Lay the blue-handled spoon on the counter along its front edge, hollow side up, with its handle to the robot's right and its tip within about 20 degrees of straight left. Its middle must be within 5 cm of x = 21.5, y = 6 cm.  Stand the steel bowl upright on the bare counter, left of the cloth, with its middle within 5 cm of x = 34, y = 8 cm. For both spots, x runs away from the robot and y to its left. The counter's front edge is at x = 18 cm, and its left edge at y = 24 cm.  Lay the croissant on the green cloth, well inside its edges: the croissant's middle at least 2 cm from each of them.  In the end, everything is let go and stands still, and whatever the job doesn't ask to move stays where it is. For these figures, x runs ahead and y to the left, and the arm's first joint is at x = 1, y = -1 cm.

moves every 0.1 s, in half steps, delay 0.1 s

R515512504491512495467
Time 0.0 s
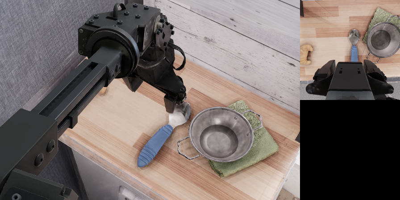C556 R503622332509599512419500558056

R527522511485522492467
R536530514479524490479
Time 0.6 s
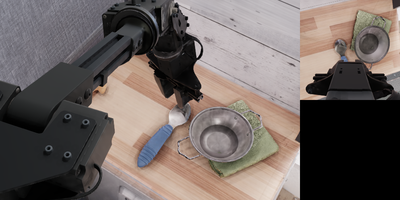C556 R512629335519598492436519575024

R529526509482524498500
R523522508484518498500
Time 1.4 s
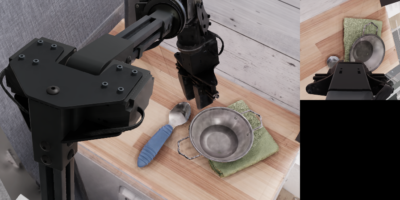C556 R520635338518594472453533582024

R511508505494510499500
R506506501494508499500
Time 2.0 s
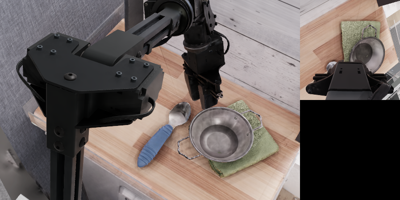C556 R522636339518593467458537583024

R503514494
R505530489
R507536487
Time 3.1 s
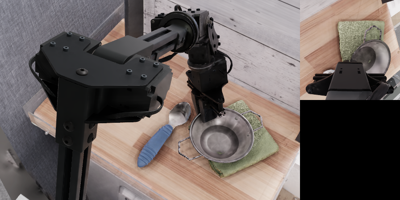C556 R524644336517593467459538583005

hold
R498484500
R498466502
R498458502
R499454506
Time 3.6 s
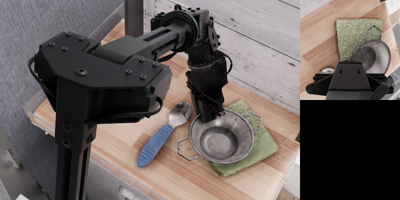C556 R523642335517592465459539582005

R498468504
R498484504
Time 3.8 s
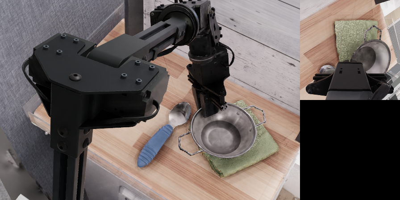C556 R524639335517592465459539583005

R498492502
R498494500
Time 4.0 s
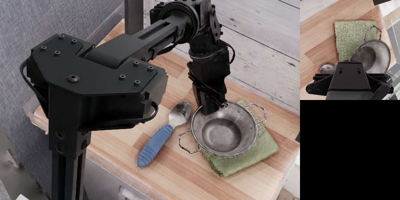C556 R524638336517592465459539583005

R498494500
R498492502
R498494502
hold
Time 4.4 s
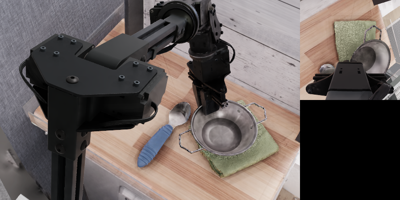C556 R524637336517592465459539583005

hold
hold
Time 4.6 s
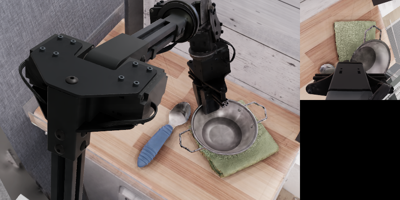C556 R524637336518592466459539583005

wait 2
R479500514500484500496
R459498530500468500496
R440500543502460500496
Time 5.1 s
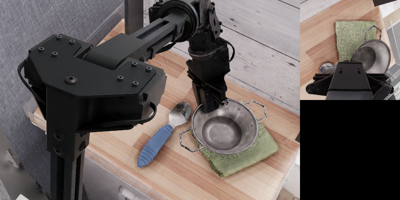C556 R523637337518592466455538581005

R433506549502458500496
R455506535502472500496
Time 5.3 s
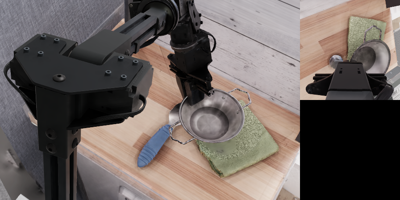C556 R517637340522593469445538574005

R457506533500472498496
R448504542500466498496
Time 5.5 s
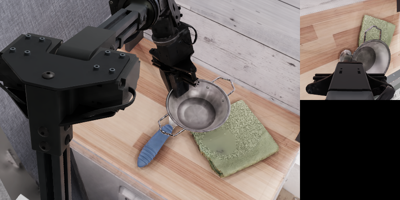C556 R512636344524593471438538569005

R459502532502474498496
R453506533502472500496
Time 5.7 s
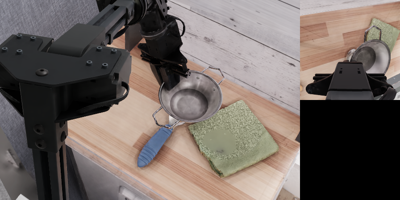C556 R508636347527593474431538562005

R448510540500464500496
R461510532500474498496
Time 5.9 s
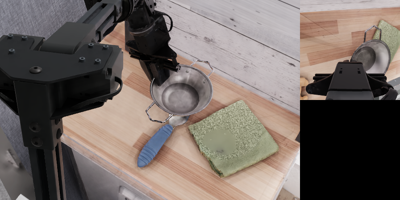C556 R504636350529593477426537556005

R461516528502476498496
R463520528502474498496
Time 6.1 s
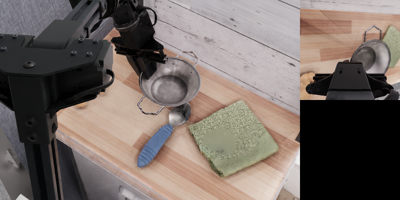C556 R500637353531593479421537549005

R463520528500474500496
R472516521500482500496
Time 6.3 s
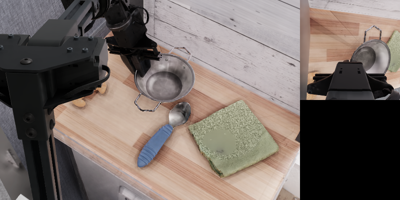C556 R497638355533593482418537543005

R483518514502492500496
R489524509
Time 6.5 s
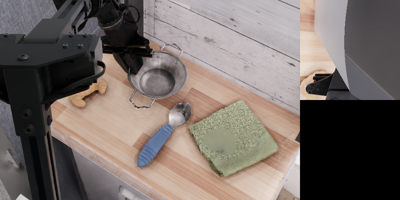C556 R495640357533593484416537539005

R491524509
R491522507
